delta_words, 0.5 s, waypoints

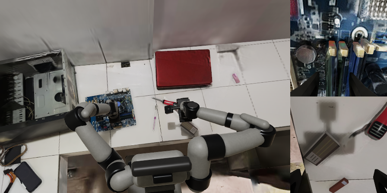R 204 1111 358, 2 100 1, -8 -1 100, 89. L -206 1263 369, 0 100 0, -22 0 98, 35. Camera 1291, -1 92 38, 100 1 0

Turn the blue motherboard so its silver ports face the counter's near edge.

L right 0 tipaway 0 close 35
